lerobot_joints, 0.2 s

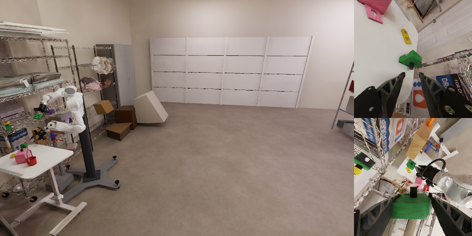R joints 13 -42 -11 -116 -115 -29 -19, 408 71 281, 28 74 -61, -94 8 -34, 68. L joints 98 -81 -75 -113 -68 -14 53, 478 222 51, 82 28 -49, 56 -32 76, 37. Camera -412 2536 1026, -32 -88 -35, -94 35 0
{"right_j1.pos": 13.3, "right_j2.pos": -41.9, "right_j3.pos": -11.1, "right_j4.pos": -115.8, "right_j5.pos": -114.9, "right_j6.pos": -28.6, "right_j7.pos": -18.8, "right_grip.pos": 77, "left_j1.pos": 98.5, "left_j2.pos": -81.0, "left_j3.pos": -75.1, "left_j4.pos": -112.6, "left_j5.pos": -68.3, "left_j6.pos": -14.5, "left_j7.pos": 53.0, "left_grip.pos": 43}

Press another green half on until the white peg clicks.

{"right_j1.pos": 13.3, "right_j2.pos": -41.9, "right_j3.pos": -11.1, "right_j4.pos": -115.8, "right_j5.pos": -114.9, "right_j6.pos": -28.6, "right_j7.pos": -18.8, "right_grip.pos": 31, "left_j1.pos": 95.9, "left_j2.pos": -82.1, "left_j3.pos": -73.5, "left_j4.pos": -109.4, "left_j5.pos": -64.6, "left_j6.pos": -15.3, "left_j7.pos": 55.5, "left_grip.pos": 43}
